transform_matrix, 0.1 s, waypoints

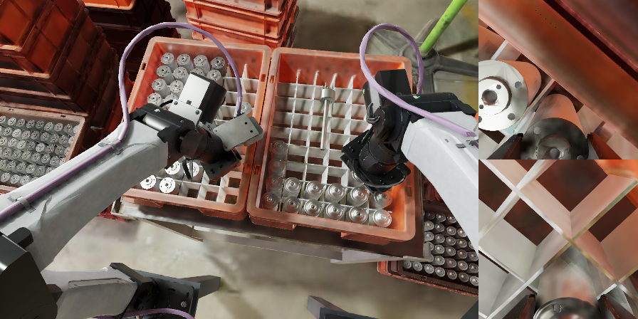R 303 -172 87, 1 -1 -100, -72 -69 0, 34. L 302 96 90, 21 -29 -93, -77 -64 2, 33. Camera 94 -15 666, 33 15 -93, 17 -98 -10
right matrix: 0.692 -0.722 0.014 0.303 -0.722 -0.692 -0.011 -0.172 0.017 -0.002 -1.000 0.087; gripper: 0.034
left matrix: 0.605 -0.767 0.213 0.302 -0.711 -0.641 -0.290 0.096 0.359 0.024 -0.933 0.090; gripper: 0.033

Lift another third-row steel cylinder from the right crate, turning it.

right matrix: 0.701 -0.712 0.032 0.307 -0.713 -0.701 0.021 -0.169 0.007 -0.037 -0.999 0.095; gripper: 0.018
left matrix: 0.599 -0.767 0.229 0.300 -0.710 -0.641 -0.291 0.094 0.370 0.012 -0.929 0.074; gripper: 0.018
